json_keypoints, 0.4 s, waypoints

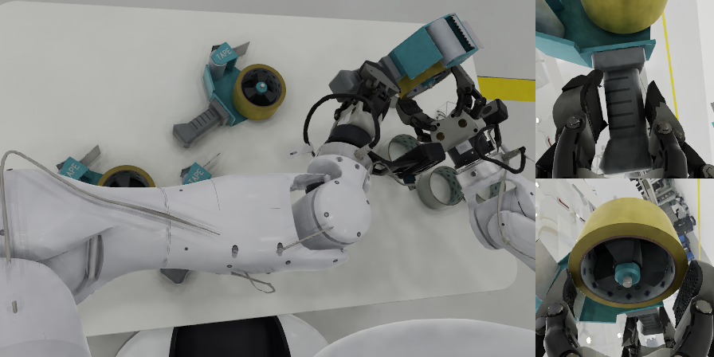R 476 -224 239, 91 41 -5, -23 42 -88, 94. L 456 -112 265, 86 -46 -22, -14 20 -97, 36. Camera 161 205 848, 24 -25 -94, -6 -97 24
{"right": {"points": [366.6, -273.3, 245.2, 489.3, -248.3, 289.2, 462.7, -200.4, 189.6]}, "left": {"points": [352.2, -57.3, 291.0, 451.7, -106.6, 237.7, 459.5, -117.8, 291.8]}}

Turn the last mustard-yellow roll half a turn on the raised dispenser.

{"right": {"points": [366.9, -275.2, 243.1, 491.4, -259.9, 246.9, 462.2, -195.0, 227.2]}, "left": {"points": [352.4, -57.0, 290.7, 454.4, -109.9, 254.7, 457.2, -114.0, 274.1]}}
